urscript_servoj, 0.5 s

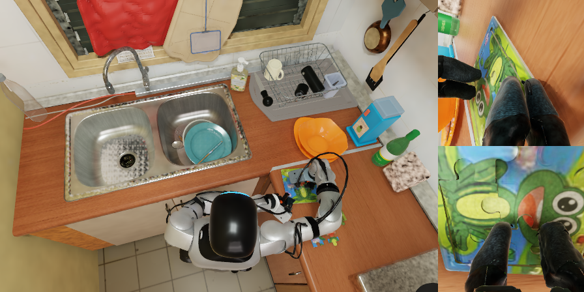R joints -68 -85 78 22 5 -12 76, 262 -321 18, -2 0 -100, 98 18 -2, 22. L joints -56 -17 -79 21 17 25 -13, 186 -262 13, 22 -88 -43, -47 29 -83, 0. Camera -118 26 1010, 47 2 -88, 7 -100 2
servoj([-1.1854, -1.4782, 1.3604, 0.3754, 0.0890, -0.2066, 1.3199]) # right
rq_move(182) # right
servoj([-0.9815, -0.3045, -1.3780, 0.3749, 0.3020, 0.4370, -0.2242]) # left
rq_move(255) # left

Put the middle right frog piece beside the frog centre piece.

servoj([-1.1885, -1.4605, 1.3652, 0.3926, 0.0819, -0.2188, 1.3072]) # right
rq_move(183) # right
servoj([-0.9665, -0.2823, -1.4015, 0.3913, 0.2840, 0.4648, -0.2736]) # left
